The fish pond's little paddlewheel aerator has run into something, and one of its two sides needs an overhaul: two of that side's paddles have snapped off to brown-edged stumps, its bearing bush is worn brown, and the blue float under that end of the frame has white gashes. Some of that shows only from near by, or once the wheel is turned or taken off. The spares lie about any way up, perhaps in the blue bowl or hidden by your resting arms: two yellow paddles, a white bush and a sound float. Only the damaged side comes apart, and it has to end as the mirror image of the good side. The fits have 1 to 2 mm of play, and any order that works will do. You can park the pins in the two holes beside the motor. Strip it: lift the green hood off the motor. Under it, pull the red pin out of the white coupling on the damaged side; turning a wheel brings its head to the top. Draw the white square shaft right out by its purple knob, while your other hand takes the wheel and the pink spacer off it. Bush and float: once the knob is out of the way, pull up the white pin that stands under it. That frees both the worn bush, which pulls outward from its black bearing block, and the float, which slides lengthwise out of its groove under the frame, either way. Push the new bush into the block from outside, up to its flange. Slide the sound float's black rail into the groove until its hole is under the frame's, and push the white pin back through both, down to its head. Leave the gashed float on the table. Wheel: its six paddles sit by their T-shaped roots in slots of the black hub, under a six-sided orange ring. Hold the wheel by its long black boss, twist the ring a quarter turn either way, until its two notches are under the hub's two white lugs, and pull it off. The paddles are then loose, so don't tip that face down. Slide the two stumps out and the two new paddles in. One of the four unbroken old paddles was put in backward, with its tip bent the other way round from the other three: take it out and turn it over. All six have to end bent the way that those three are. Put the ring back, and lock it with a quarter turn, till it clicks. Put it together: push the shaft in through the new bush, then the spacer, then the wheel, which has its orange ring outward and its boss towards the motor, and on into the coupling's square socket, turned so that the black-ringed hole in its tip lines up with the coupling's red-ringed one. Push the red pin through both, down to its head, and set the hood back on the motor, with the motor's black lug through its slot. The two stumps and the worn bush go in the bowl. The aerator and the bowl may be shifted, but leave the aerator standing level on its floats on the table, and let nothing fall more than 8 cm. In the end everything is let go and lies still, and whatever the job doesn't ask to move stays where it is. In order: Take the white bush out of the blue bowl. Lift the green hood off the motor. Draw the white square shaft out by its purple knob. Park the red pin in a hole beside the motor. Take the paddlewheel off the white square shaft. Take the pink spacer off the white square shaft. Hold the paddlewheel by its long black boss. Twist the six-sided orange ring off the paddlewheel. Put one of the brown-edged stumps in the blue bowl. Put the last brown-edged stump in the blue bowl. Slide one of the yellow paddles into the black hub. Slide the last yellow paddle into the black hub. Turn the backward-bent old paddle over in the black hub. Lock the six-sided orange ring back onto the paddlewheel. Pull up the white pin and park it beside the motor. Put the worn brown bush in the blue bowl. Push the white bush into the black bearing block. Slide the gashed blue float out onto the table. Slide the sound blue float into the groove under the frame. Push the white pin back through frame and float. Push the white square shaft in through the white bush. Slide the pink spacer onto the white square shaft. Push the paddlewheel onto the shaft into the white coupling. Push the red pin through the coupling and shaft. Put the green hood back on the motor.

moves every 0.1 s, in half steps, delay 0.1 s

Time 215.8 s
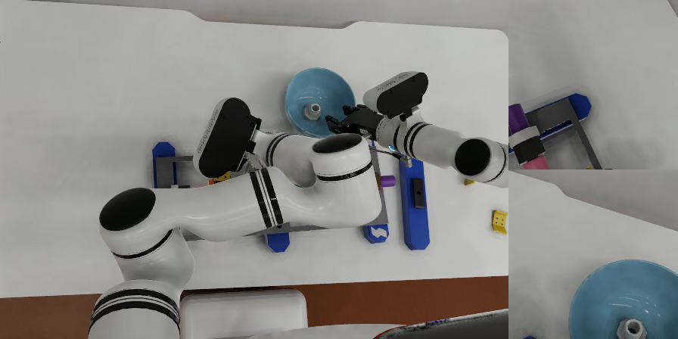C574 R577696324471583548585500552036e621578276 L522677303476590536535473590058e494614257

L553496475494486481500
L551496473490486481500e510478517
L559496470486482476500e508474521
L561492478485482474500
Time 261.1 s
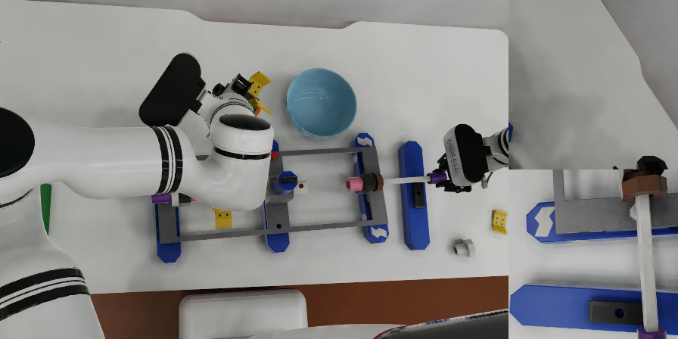C574 R634705295499600495491505599022e635576271 L518673321504584555557453568022e467583266

L454510495513510515490
L442510500518516520490
L450512495510512517490
L450510493512510517490
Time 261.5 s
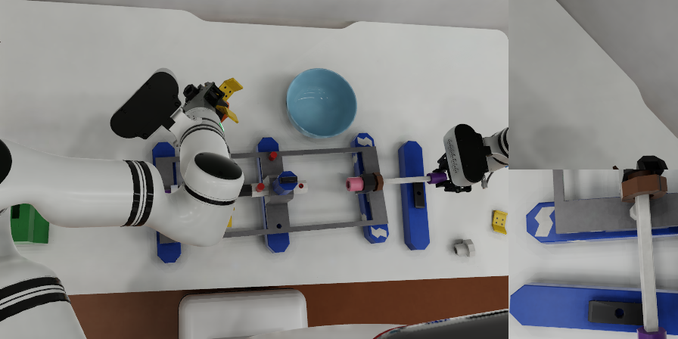C574 R634705295499600495491505599022e635576271 L505675320497577563570456557022e461586262

L444510496518516522490
L451516489511510515490
L453514489511510515490
L443516488516514522490
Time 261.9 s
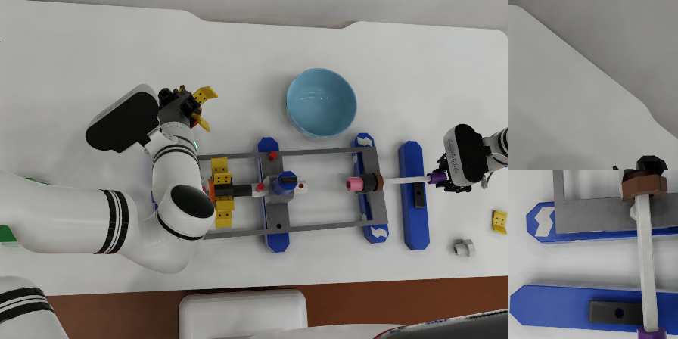C574 R634705295499600495491505599022e635576271 L496677320495570571579459546022e457589258

L451518483510508517490
L458518480512508517490
L454520475516514522490
L454526473510508519490
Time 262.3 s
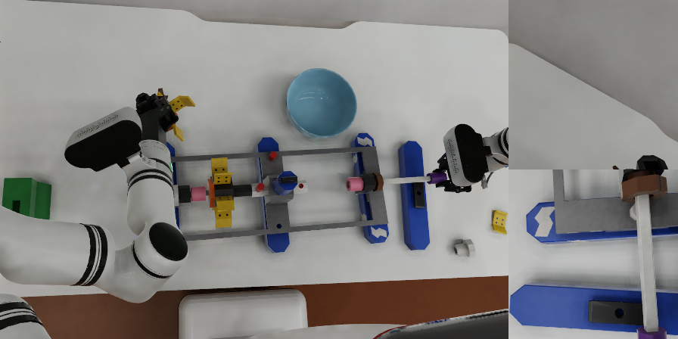C574 R634705295499600495491505599022e635576271 L486679317492561579588467535022e454594253

L461524470510506519490
L464526462512510521490
L462532454508508519490
L469530453508506519490
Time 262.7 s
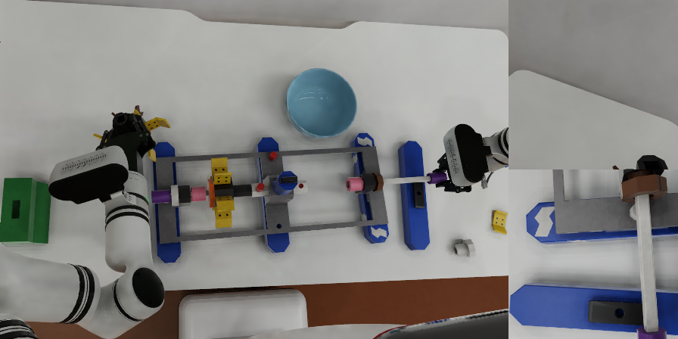C574 R634705295499600495491505599022e635576271 L477684310488553584594478527022e452602247

L471532447510504521490
L472540439508504521490
L486528458505502513490
L486528462505502513490
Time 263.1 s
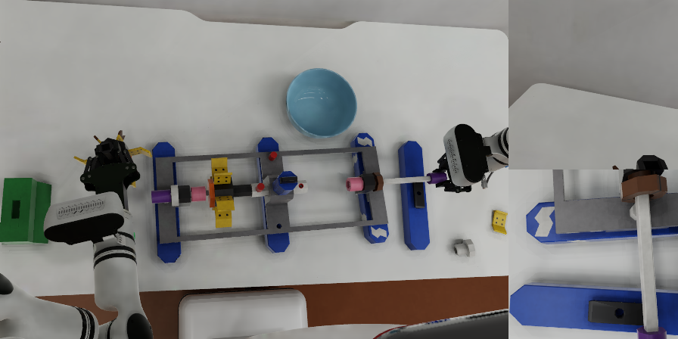C574 R634705295499600495491505599022e635576271 L471691300484546587597491523022e454612239

L482532458509504515490
L479540452505502515490
L489528467503502510490
L497526486
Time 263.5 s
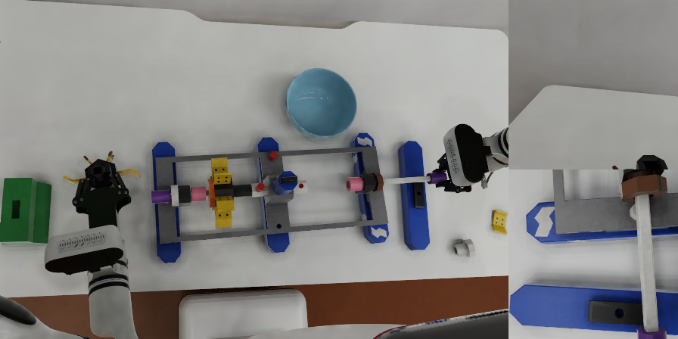C574 R634705295499600495491505599022e635576271 L467697293482540590598499520022e457619231

L503530494
L504530496
L504526498
L504520498
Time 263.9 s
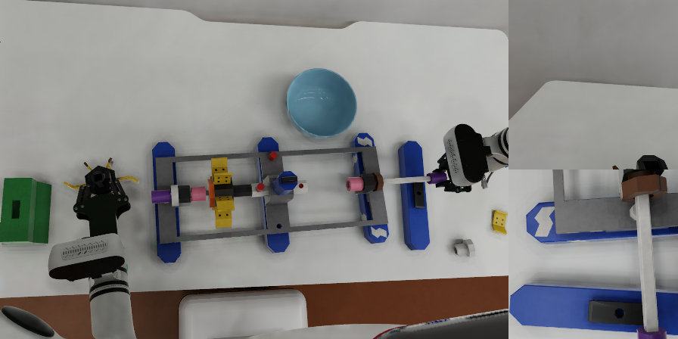C574 R634705295499600495491505599022e635576271 L466702291481539590598500520022e461623228

L504516498
L504512498
L504512498
L504514498
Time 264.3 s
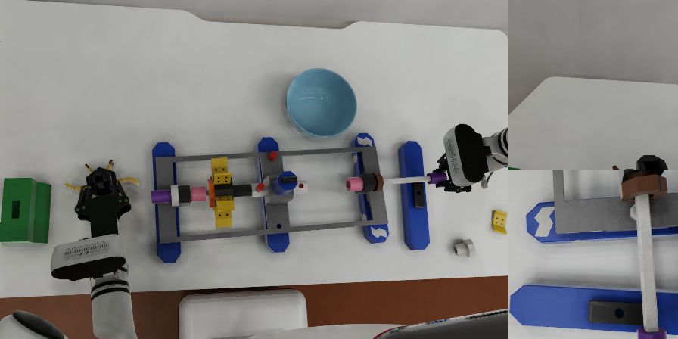C574 R634705295499600495491505599022e635576271 L466705291481539590598501520022e463625227

L504516498
L504510498
L504506498
hold
